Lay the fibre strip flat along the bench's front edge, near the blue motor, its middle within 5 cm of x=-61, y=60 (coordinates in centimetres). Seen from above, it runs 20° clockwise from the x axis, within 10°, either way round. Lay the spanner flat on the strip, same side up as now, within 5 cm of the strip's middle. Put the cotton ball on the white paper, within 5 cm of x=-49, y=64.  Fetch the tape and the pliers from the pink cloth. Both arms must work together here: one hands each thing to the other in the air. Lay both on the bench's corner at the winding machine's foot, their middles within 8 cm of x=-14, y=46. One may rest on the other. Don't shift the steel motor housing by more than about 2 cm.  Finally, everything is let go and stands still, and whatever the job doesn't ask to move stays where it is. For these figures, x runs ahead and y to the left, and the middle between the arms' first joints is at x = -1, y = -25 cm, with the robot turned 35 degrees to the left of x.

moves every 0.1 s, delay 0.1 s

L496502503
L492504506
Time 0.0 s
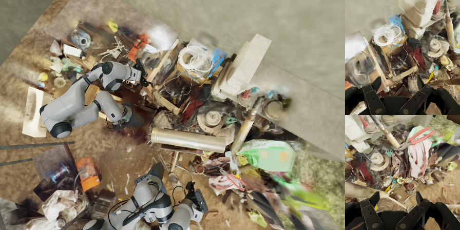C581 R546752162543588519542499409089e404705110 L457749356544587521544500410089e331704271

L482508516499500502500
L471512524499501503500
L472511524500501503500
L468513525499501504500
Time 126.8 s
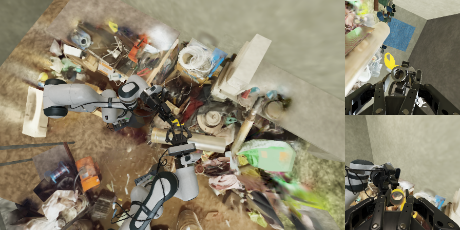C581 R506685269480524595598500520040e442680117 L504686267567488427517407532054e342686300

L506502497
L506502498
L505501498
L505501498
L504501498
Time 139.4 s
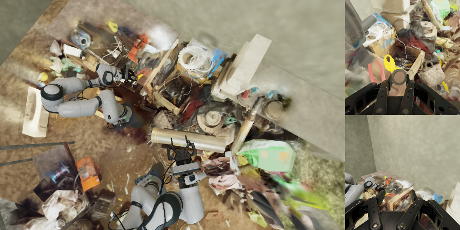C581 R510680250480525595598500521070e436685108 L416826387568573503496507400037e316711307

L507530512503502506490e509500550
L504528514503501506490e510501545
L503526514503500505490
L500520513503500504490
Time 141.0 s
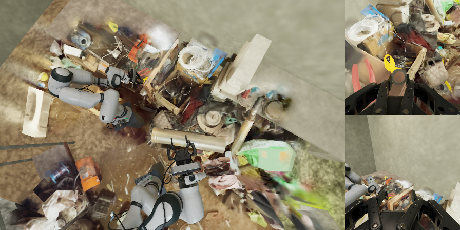C581 R510680250480525595598500521070e436685108 L425843387565576502494507400037e320715333

L494504513503500502490
L494504513503500502490
L495504511
L496503507
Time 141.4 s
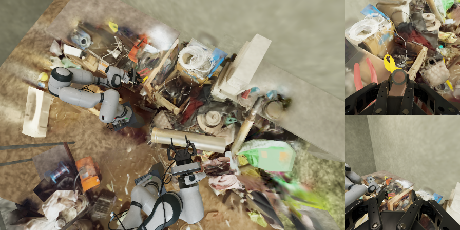C581 R510680250480525595598500521070e436685108 L423843389565576503494509401037e320716334

L498501504
hold
hold
hold
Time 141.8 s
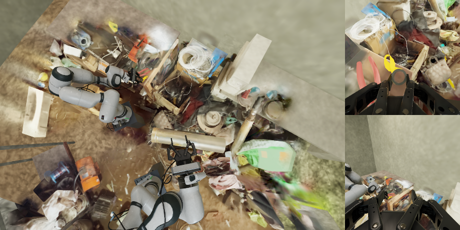C581 R510680250480525595598500521070e436685108 L423844390564577504494510401037e320716335

hold
L500500499500500499517
L500500499500500499517
L500500499500500500517
L500499499500500500511
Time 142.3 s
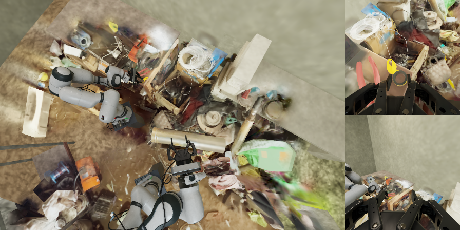C581 R510680250480525595598500521070e436685108 L423844390564577504494510401051e320716335

hold
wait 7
L498498499
L497497499
L491490499
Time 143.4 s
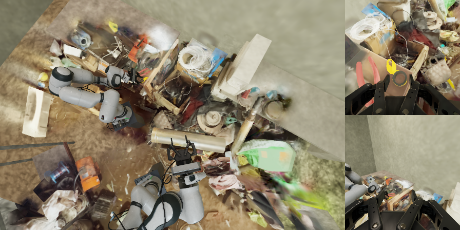C581 R510680250480525595598500521070e436685108 L423844390564576504494510401054e320716334

L485483498
L474472496
L464464493
L454455491
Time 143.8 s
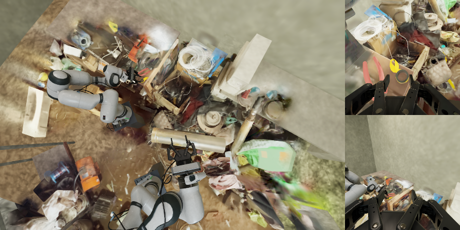C581 R510680250480525595598500521070e436685108 L418837391564576505495510401054e317714322

L450449489e490499393
L454450488e495506400
L462451489499501497500
L478460491500502495500
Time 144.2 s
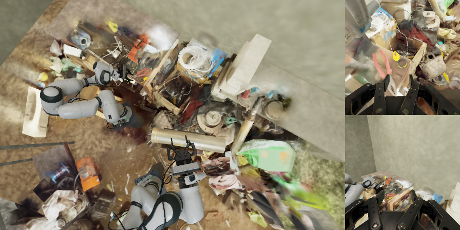C581 R510680250480525595598500521070e436685108 L401824389561579506496510401054e316712297

L490469493500502495500
L501480494499503495500
L507487494499504495500
L508492495498504496500
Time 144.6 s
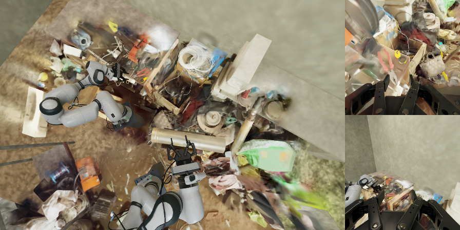C581 R510680250480525595598500521070e436685108 L397817389562578507497511401054e317714284

L507494495498504496500
L506495495498503497500
L506495496499503497500
L504496497499503498500
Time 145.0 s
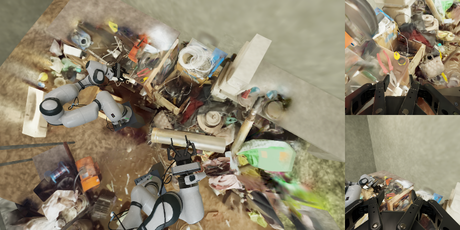C581 R510680250480525595598500521070e436685108 L398817388563577505496510401054e317715284

L502497499
hold
hold
hold
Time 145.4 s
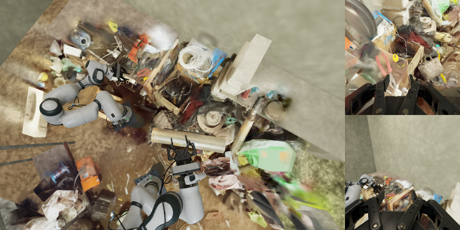C581 R510680250480525595598500521070e436685108 L399816387564576504494510401054e316715284

hold
hold
hold
hold
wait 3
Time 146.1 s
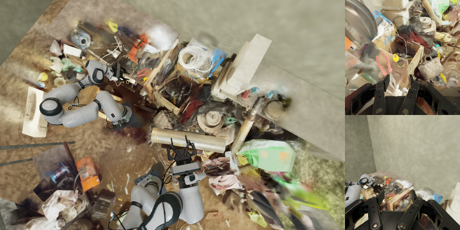C581 R510680250480525595598500521070e436685108 L399816388564576504494510401054e316715284

hold
hold
hold
hold
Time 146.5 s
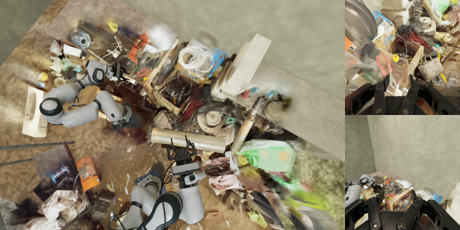C581 R510680250480525595598500521070e436685108 L399816388564576504494510401054e316715284

hold
hold
hold
hold
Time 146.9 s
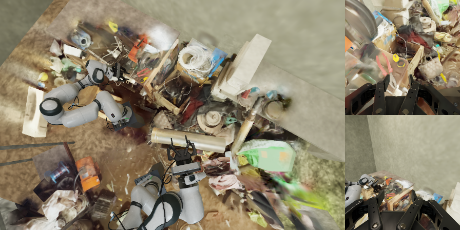C581 R510680250480525595598500521070e436685108 L399816388564576504494510401054e316715284

done
